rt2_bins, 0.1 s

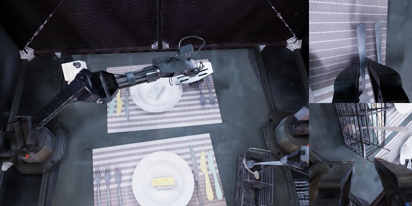R -127 -354 175, 18 56 -81, 29 76 59, 30. L 252 -152 18, 28 -37 -89, 6 -91 40, 5. Camera -275 29 933, 43 0 -90, -3 -100 -2

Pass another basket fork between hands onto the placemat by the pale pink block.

0 128 129 127 128 129 128 130 128 128 128 128 128 128 173
